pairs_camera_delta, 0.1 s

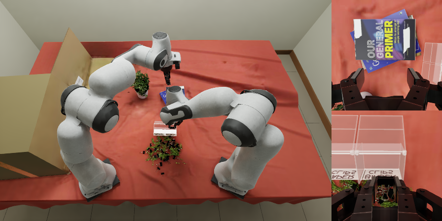R 43 106 1175, -1 67 74, 100 3 -1, 22. L 17 -198 1114, 13 47 87, 5 88 -48, 60. Camera 1181, 1 -48 -88

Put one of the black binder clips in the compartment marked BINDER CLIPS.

R: position x=-8 y=+3 z=+27 rotation rx=-0.9 ry=-0.1 rz=+0.2 grip=-22 | L: rotation rx=+0.0 ry=+0.0 rz=+0.1 grip=-1
